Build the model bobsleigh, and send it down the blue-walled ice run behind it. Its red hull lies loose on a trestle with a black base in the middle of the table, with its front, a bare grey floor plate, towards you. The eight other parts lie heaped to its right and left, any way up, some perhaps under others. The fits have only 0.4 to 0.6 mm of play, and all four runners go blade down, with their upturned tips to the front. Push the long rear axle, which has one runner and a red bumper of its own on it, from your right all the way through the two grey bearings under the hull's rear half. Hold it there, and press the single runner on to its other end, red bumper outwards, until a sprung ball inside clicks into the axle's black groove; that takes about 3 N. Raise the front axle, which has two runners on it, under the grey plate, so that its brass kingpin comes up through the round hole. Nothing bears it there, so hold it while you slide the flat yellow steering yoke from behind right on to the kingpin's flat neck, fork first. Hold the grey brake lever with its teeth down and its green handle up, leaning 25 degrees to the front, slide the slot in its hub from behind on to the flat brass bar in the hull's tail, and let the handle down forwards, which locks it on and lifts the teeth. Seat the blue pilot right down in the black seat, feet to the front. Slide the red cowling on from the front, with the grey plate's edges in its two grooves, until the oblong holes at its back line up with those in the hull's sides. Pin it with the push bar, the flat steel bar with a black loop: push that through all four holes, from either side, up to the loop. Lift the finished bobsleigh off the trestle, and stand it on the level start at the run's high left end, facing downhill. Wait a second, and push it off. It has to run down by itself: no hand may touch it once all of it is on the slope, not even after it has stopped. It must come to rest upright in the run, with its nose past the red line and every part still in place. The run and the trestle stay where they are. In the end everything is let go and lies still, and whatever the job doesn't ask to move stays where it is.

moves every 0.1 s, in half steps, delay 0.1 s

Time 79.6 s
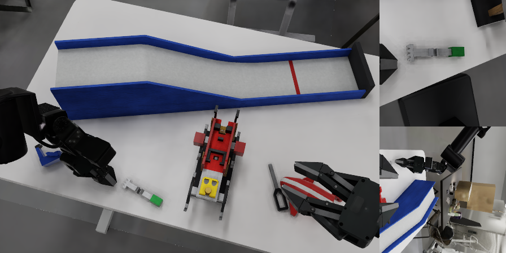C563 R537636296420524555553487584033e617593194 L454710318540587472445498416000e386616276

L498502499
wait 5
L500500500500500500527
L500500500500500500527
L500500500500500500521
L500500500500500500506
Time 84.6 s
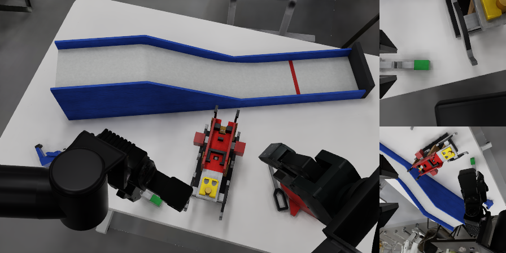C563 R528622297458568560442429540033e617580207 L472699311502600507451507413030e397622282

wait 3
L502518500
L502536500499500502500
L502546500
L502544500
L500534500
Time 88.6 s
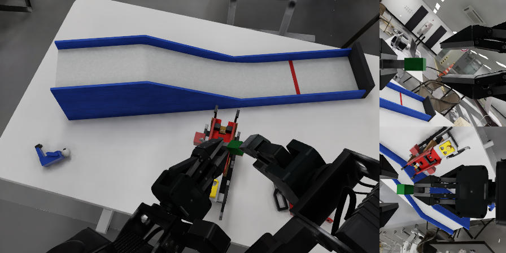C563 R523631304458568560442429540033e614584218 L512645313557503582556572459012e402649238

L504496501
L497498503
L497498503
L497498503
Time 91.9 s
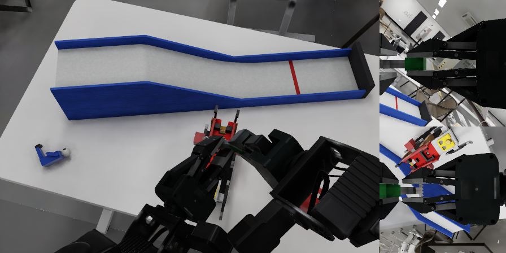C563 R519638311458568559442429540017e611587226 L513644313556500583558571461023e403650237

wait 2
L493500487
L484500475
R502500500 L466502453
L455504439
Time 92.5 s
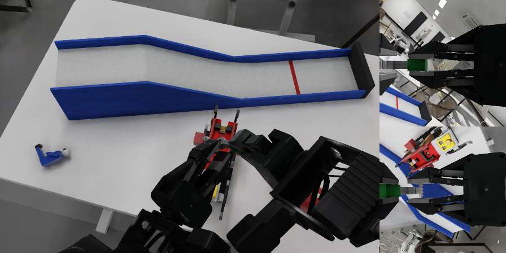C563 R519638311458568559442429540017e610587227 L510644310555500583559571461024e400648235

R502490518502498489490 L430532475477512514507
R502478534501496477490 L410556519457522525507
R498504568504492456490 L391548553456520529512
R496538596506488441490 L392546555456520529509
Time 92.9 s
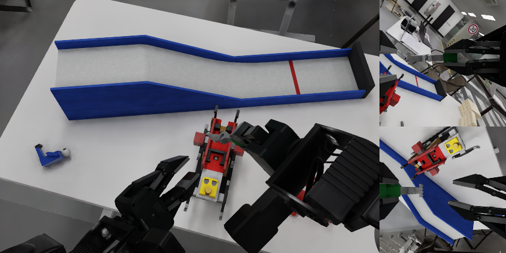C563 R519637316466573559432437539017e607584233 L496653307563524574546565440031e384636234

R496568602505486435490 L390546557457520529513
R500572603505488433490 L389548559457520529509
R501578600505488433490e376474602 L387554562456520531513
R499580599505488435490e363488590 L388552564456520531509
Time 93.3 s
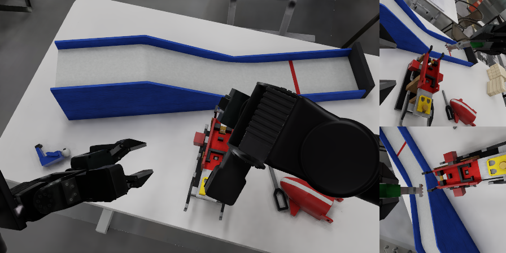C563 R519650336496580560408473529017e589580254 L476665315566559547521545413045e371618242

R505582565503494454490 L404544556463516525510
R503586530502498475490 L420534552470514520506
R502578500500500490490 L444526534479510513506
R496562482 L457520527484506512500
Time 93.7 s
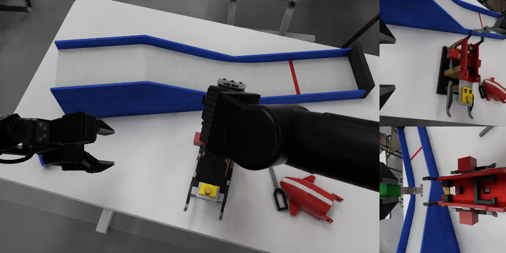C563 R519666347515577562403499525017e571583265 L458674324559578521504523403056e369608252

R495550479e505544495 L481512509491504506500
R492550477e504548493 L494502508
R496534482
R499510494
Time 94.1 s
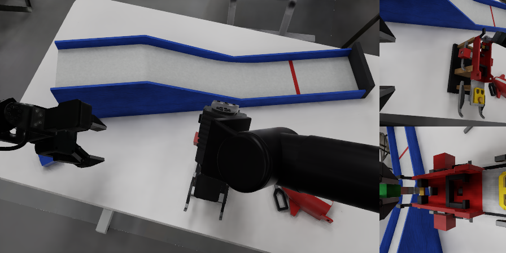C563 R518676343516577562403500524017e570590264 L454676326556582515501517402059e369607256

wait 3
R500496502
R498496500
R498496500
hold
hold
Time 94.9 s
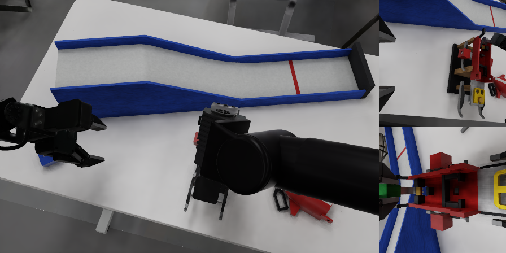C563 R518676343516577562403500525017e570591264 L454676326556582515501518402059e369607256

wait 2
R497500497500498500490
R497502495
R499504494
R501506494e511518493
R500508490e512522491
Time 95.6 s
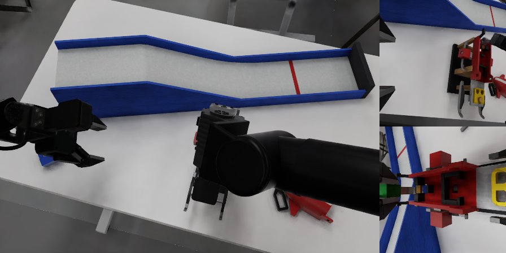C563 R517676343515577562403500524017e570591264 L454676326556582515501518402059e369607256

R497510488
R498506492
R499502496
hold
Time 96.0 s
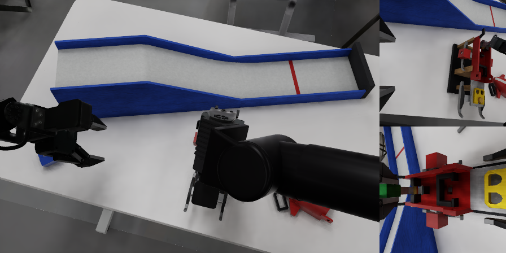C563 R517677341515577562403500524017e572594263 L454676326556582515501518402059e369607256

hold
R499504496
R498504490
R497506486
R497506486
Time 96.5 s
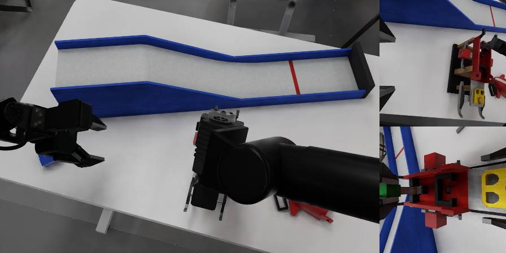C563 R516677340515577562403500524017e572594263 L454676326556582515501518402059e369607256

R498506492e507514494
R499504496e505514495
hold
hold
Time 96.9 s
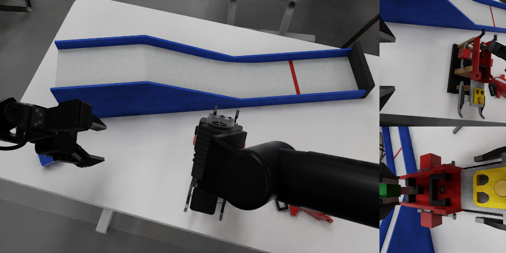C563 R516678339515577562403500524017e573596262 L454676326556582515501518402059e369607256

hold
hold
R499502496513498495490
R498504490525498492490
R495514481527498493490
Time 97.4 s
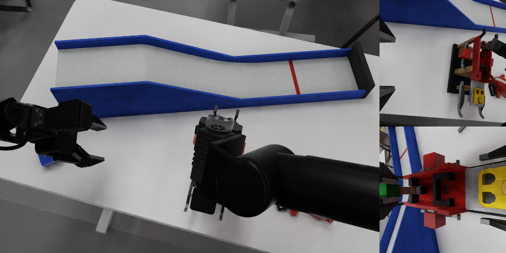C563 R516677339517572568403500524017e573597262 L454676326556582515501518402059e369607256

R495516481527498493490
R495516481527498492490
R495518481525500492490e492552483
R495522481525500492490e491558480
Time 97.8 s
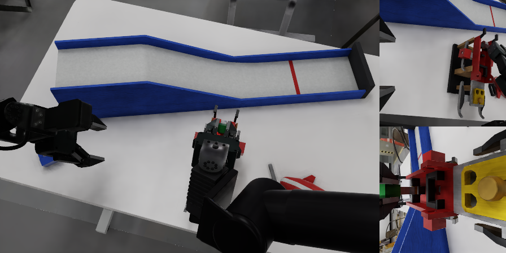C563 R516677338520554582403500523017e572604260 L454676326556582515501518402059e369607256

R497526480525500494490
R497528478525498492490
R497530478525498492490
R496528482511500495490
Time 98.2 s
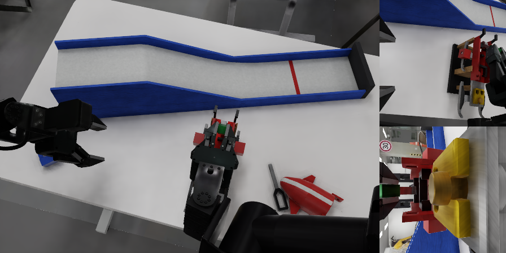C563 R515677337522533592403499523017e569613257 L454676326556582515501518402059e369607256

R496524484e497522488
R497522486493498498490e504514489
R499522486494498499490
R499522486
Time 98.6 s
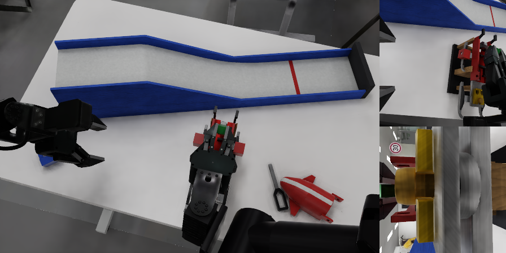C563 R515678336523529593403499524017e568617256 L454676326556582515501518402059e369607256

R497522486
R497522486
R497522486
R499522486
R499522486
R497522486
R497522486
R497522486
R499522486495498497518
R499522486495498497518
R499520486496498499515
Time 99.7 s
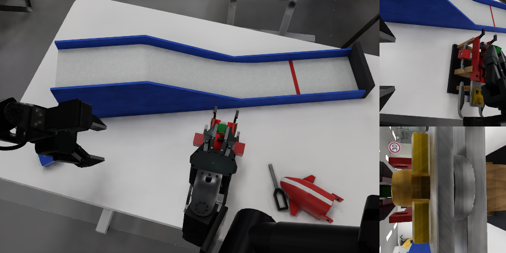C563 R515680335522530593403500523024e568617256 L454676326556582515501518402059e369607256

R498502499e502508493
hold
hold
hold
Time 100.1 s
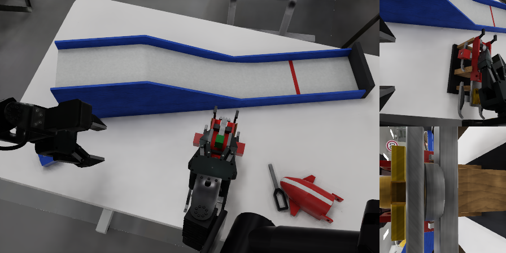C563 R515681334522531592403501523033e568618255 L454676326556582515501518402059e369607256

hold
hold
R498494482 L480510501501496496500
R491488463 L462522503502490493500
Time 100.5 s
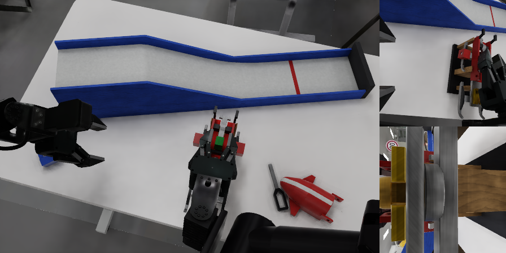C563 R515681334522531592403501523033e569618255 L454676326557581516501518402059e369607254

R488470443497502505500 L422546502502480489505
R488452433494504508500 L402556501502476483505
R499414453483508525506e559462490 L383568501502470483507
R513382476472512539506e577440486 L385564503502470483500
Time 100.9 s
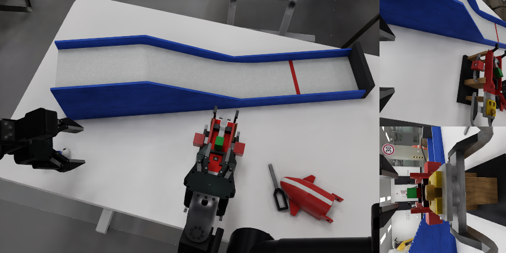C563 R513674322523537590403497526034e574615254 L440683328562574525515521403063e368611243

R522356491470518548500 L387562502502472483506
R518354490471518550500 L386562505504472483500
R520368487467518553507 L402556503503474485505
R520376489468520555507 L418546503501478487500e518530490
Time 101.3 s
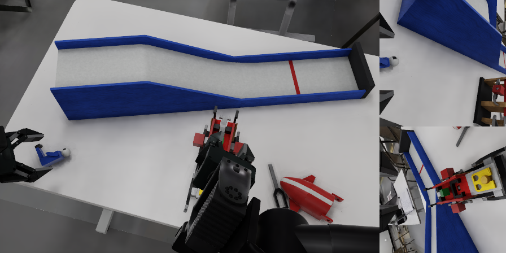C563 R518651317517566573413475542040e588602250 L418695329564566540536520409070e371620231

R524390490467522553505e550446468 L446530505502486491500e512520499
R524400490467520553500e545456465 L459524502501490494500
R526412490469522553507 L482512500501494496500
R526424490467522553507 L494506499
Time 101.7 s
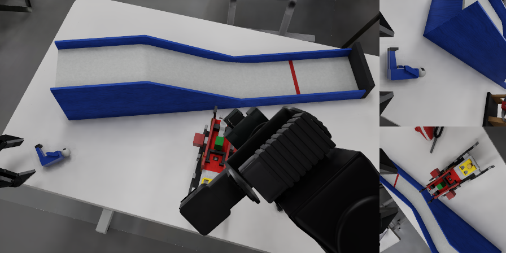C563 R522632313496586551434460563046e598594244 L408701329564561546545519413072e373624230

R526450488464522554505
R531462491465524553500
R527484492470520546500e522514462
R523494494474518539500e519512467
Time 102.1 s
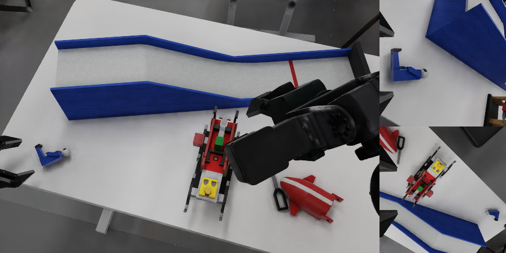C563 R526623309468590529460459582052e604596236 L407701329564561547546519413072e374625230

R518500496482512527500
R514500497486510520500
R508502498492504510500
R505500503
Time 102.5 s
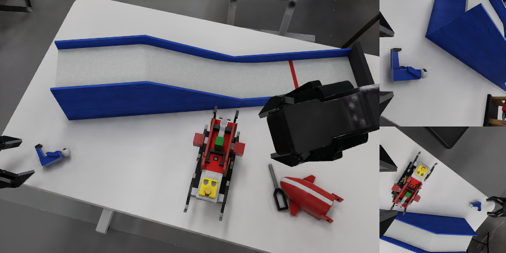C563 R529623308453586521474464590052e606598231 L407701329564561547546519413072e374625230

hold
hold
hold
L510510508
L523520517502502500500
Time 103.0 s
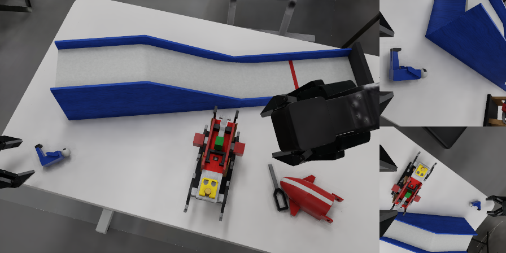C563 R529623308453586521474464590052e606598231 L408702329564561547546519413072e374625230

L528526522
L526526523
L521518518
L513512513
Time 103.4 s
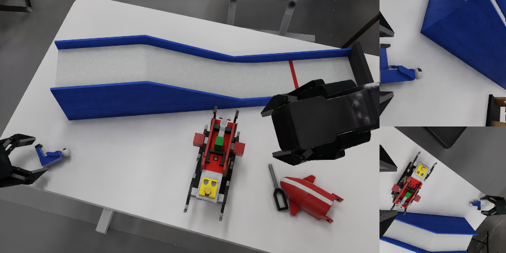C563 R529623308453586521474464590052e606598231 L413706333565560547545520413072e377629234

L506508509
L501508506
L499504502499500502460
L498502500499500502460
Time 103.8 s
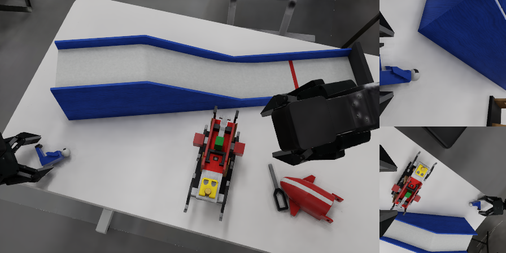C563 R529623308453586521474464590052e606598231 L415708334565560547545520413067e379631235

L499500502500500500460
L498500500500500500460
L498500500500500500460
L498500500500500500460
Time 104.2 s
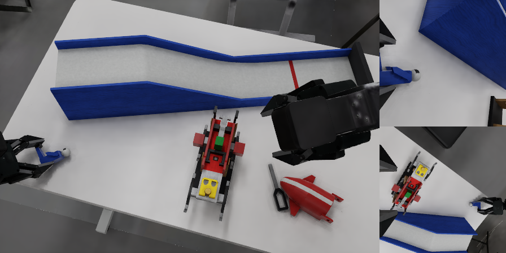C563 R529623308453586521474464590052e606598231 L415708335564561547545520413054e378630235

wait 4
R487522505 L500478500
R474544510 L500454500
R467560508 L522428497511500504490
R471558509 L543418490522498505490
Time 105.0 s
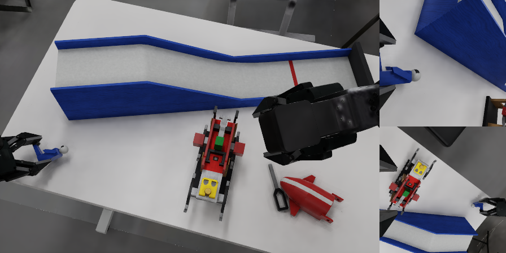C563 R526628310453586521474463589052e605600233 L415702335564560548545521413054e376628233

R482536504 L582420474539498507490
R494514499 L606428469549496509490
Re502490501 L622434461551496508490
Re502490501 L623432464553496508490
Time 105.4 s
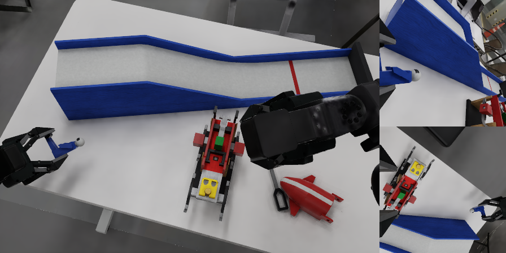C563 R522634310453586521474464590052e603603234 L431686332558548566545549425054e375625221

L623430464553498508490
L623432464553498506490
L623430464553496506490e554544467
L624430466553496506490e561552473
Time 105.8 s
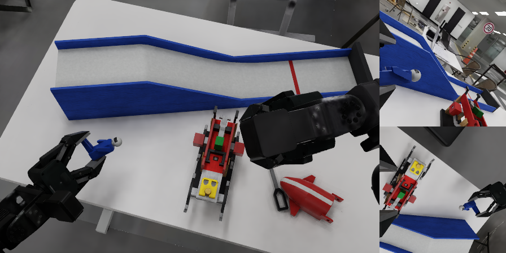C563 R523634310453586521474464590052e603602234 L454673325553522582542577452054e382631212

L624426468553496506490
L624428468553496506490
L624426468553496506490
L622430469553496506490
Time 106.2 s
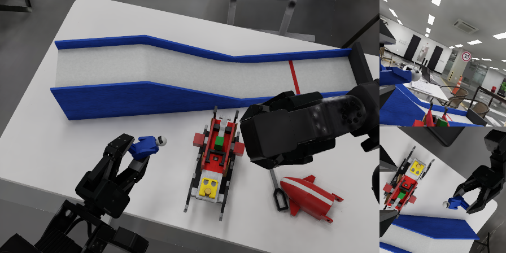C563 R523634310453586521474464590052e603602234 L478659319549492587536593488054e396641209

L620432469553496506490
L620432469553496508490
L605440473547496505490
L588450479538498503490e554528545
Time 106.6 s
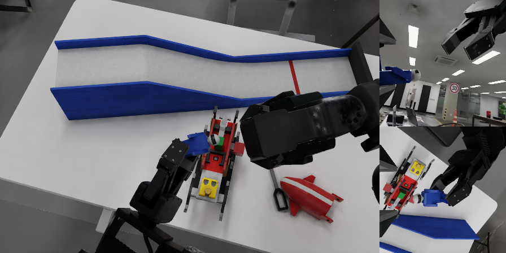C563 R523634310453586521474464590052e603602234 L501645313548463580529592526054e412651211

L560466486526498504490e530518546
L546472487521500503490
L525486492511500502490
L510494498
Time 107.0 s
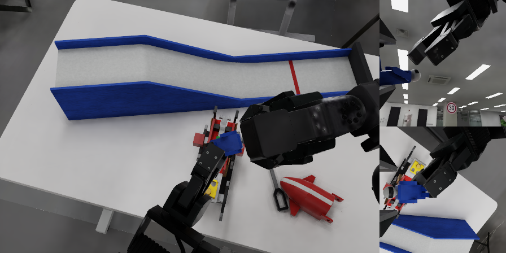C563 R523634310453586521474464590052e603602234 L512639310548451572526587542054e419654217

hold
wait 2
R493514506
R486528511
R480536509500500502500
